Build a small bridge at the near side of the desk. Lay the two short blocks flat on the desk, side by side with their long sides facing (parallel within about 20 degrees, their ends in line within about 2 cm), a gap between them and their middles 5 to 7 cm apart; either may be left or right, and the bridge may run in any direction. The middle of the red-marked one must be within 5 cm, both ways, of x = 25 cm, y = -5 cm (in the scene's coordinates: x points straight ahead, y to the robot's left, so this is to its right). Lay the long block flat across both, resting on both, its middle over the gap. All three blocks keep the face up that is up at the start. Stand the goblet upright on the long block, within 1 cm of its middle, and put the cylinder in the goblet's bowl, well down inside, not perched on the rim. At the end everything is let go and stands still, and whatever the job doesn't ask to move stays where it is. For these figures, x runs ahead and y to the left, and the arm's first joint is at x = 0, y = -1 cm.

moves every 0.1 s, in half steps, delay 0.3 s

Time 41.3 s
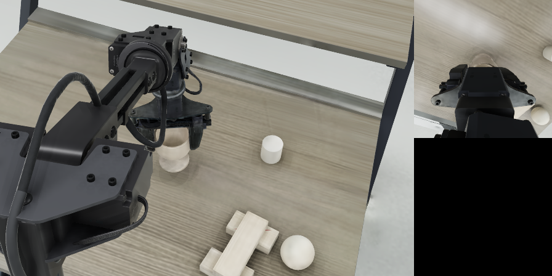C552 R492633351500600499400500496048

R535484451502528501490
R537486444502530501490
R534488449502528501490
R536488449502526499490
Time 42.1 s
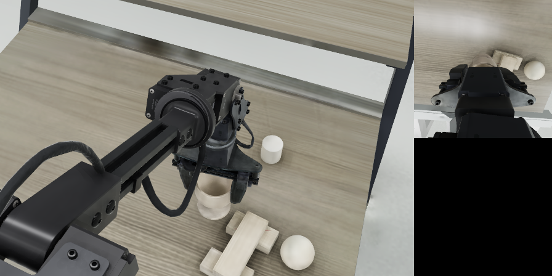C552 R506630331500600499405500530048

R515496481502510499490
R513498481502508501490
R511498480502506501490
R507498489
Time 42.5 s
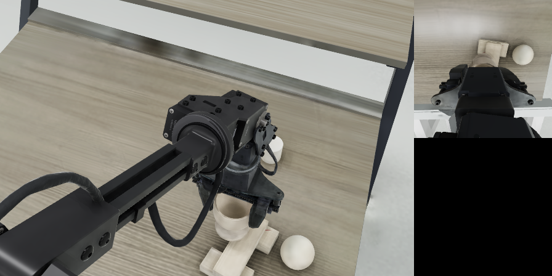C552 R511629324500600500409500541048

R505502495
R504506493
R504504493
R501506496
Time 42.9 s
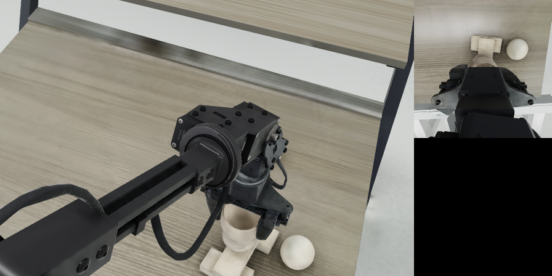C552 R513629321500600500410500544048

R500510500
R500510500
R499504502
hold
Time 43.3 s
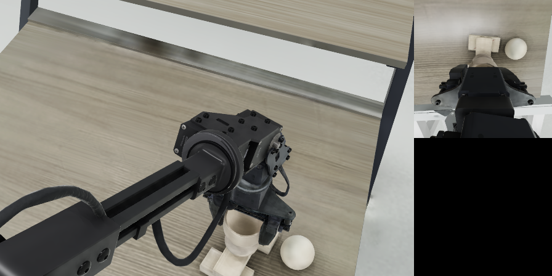C552 R513631320500600501410500544048

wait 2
R500504500
R500512500
R500516500
R498514499
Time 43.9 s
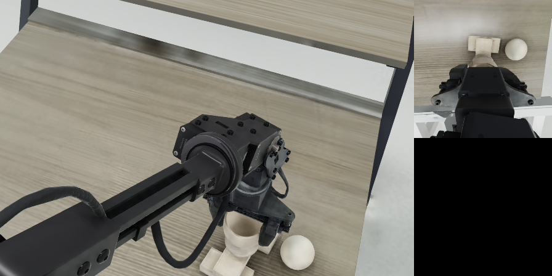C552 R513631321501600501410500544048

R500506500
hold
hold
hold
